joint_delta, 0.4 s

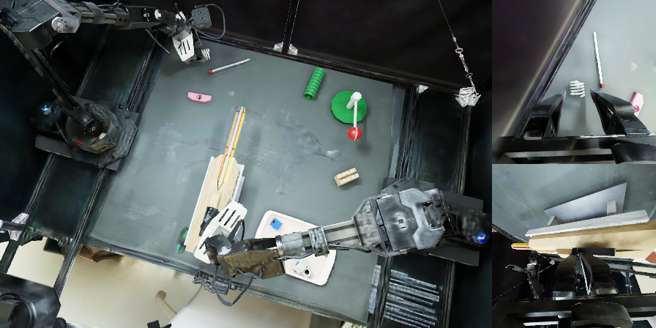R joints 27 33 -23 -32 74 -125, -146 64 139, 40 34 -85, -89 37 -27, 0. L joints 67 9 37 -43 24 72, 346 258 39, 26 -43 -86, -86 -52 0, 50. Camera -204 -40 936, 24 7 -97, 26 -97 0

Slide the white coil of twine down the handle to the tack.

L496524500456476540501
